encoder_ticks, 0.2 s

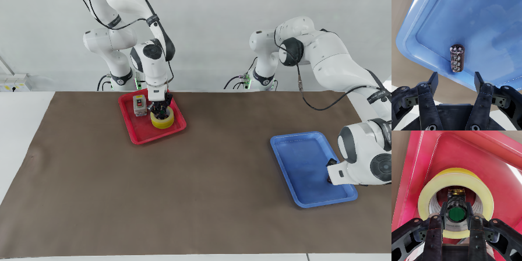R joints 12 -13 24 -151 7 139 -14, 331 -158 51, 0 0 -100, 73 -69 0, 31. L joints -3 47 7 -59 13 87 44, 661 569 75, -37 30 -88, -63 -77 1, 63. Camera 1043 -24 889, -59 3 -81, 2 100 2
2190,1896,2327,335,2129,3634,1884,31,2014,2585,2131,1382,2199,3034,2552,63

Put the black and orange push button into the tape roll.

2190,1896,2327,335,2129,3634,1882,5,2014,2585,2131,1382,2199,3034,2552,63
